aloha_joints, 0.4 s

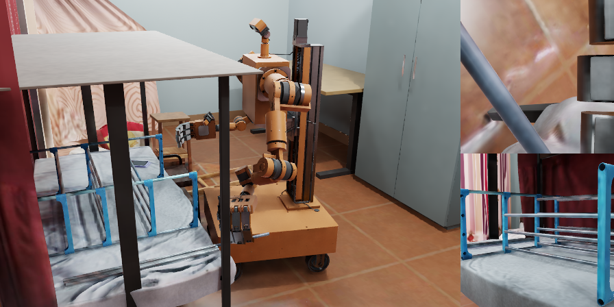R joints 54 -69 -85 -94 19 -27 90, 321 -323 217, -5 99 12, -59 -12 80, 114, tips -131 -31 146, -225 -161 109, -204 -194 105, -174 -219 94. L joints -97 -54 -20 95 55 -129 69, 305 596 34, 0 0 -100, -40 92 0, 35, tips -135 62 127, -130 103 125, -106 129 124, -83 154 110. Torso joints 358. Base. Camera 585 2128 964, -17 -92 -34, -98 18 0
[-1.697, -0.938, -0.353, 1.659, 0.954, -2.248, 1.209, 0.29, -0.135, 0.062, 0.127, -0.130, 0.103, 0.125, -0.106, 0.129, 0.124, -0.083, 0.154, 0.110, 0.951, -1.202, -1.485, -1.639, 0.331, -0.478, 1.568, 1.00, -0.131, -0.031, 0.146, -0.225, -0.161, 0.109, -0.204, -0.194, 0.105, -0.174, -0.219, 0.094, 0.358, 0.000, 0.000, 0.000]

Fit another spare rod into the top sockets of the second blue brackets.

[-1.666, -0.949, -0.395, 1.630, 0.970, -2.213, 1.197, 0.28, -0.135, 0.061, 0.127, -0.130, 0.102, 0.125, -0.106, 0.129, 0.124, -0.083, 0.154, 0.110, 0.951, -1.202, -1.485, -1.639, 0.331, -0.478, 1.568, 1.00, -0.131, -0.031, 0.146, -0.225, -0.161, 0.110, -0.203, -0.194, 0.105, -0.174, -0.219, 0.094, 0.358, 0.000, 0.000, 0.000]
